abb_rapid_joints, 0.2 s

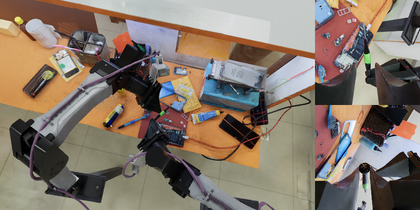R joints 65 93 45 17 21 -92, 268 38 135, 66 57 -49, 20 49 85, 16. L joints -24 113 96 -51 50 10, 326 26 168, -10 -80 -60, -66 -40 64, 29. Camera 154 1 774, 28 4 -96, 15 -99 0
T_ROB_R: MoveAbsJ [64.6,92.9,44.6,16.8,20.6,-92.1], vmax, fine, tool0;
T_ROB_R: g_MoveTo 16.3;
T_ROB_L: MoveAbsJ [-24.1,113.4,96.4,-51.3,49.9,10.2], vmax, fine, tool0;
T_ROB_L: g_MoveTo 28.8;

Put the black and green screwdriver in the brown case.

T_ROB_R: MoveAbsJ [64.5,93.5,44.3,16.8,20.6,-92.4], vmax, fine, tool0;
T_ROB_R: g_MoveTo 0.6;
T_ROB_L: MoveAbsJ [-24.4,113.8,96.0,-51.4,49.7,10.0], vmax, fine, tool0;
T_ROB_L: g_MoveTo 29.3;
